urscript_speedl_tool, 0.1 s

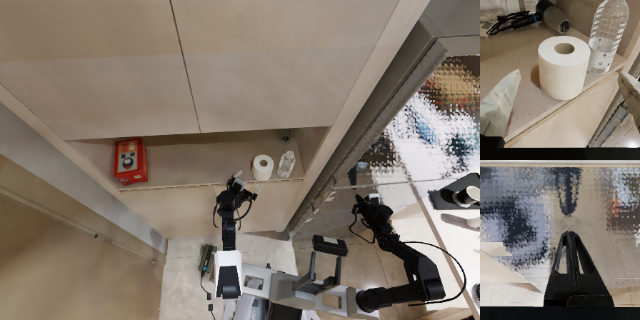R 555 1048 420, -7 39 92, 100 0 8, 0. L 43 906 440, 54 14 83, 84 0 -54, 100. Camera 1311, 0 86 51, 100 0 0

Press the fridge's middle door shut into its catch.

speedl(in_tool([0.011, 0.003, 0.020, 0.00, 0.00, 0.00]), a=5) # right
rq_move(255) # right
speedl(in_tool([0.000, 0.000, 0.000, 0.00, 0.00, 0.00]), a=5) # left
rq_move(1) # left
